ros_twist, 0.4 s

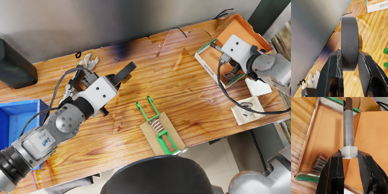R 329 -318 82, 60 -1 -80, 52 -76 40, 19. L 320 29 155, 56 -71 -42, -82 -44 -36, 19. Camera 87 15 698, 30 -8 -95, -27 -96 0

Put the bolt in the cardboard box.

right_twist: {linear: {x: -0.001, y: -0.001, z: -0.001}, angular: {x: 0.00, y: 0.00, z: 0.00}}
right_gripper: {position: 0.000}
left_twist: {linear: {x: 0.001, y: 0.003, z: 0.003}, angular: {x: -0.08, y: 0.03, z: 0.11}}
left_gripper: {position: 0.000}
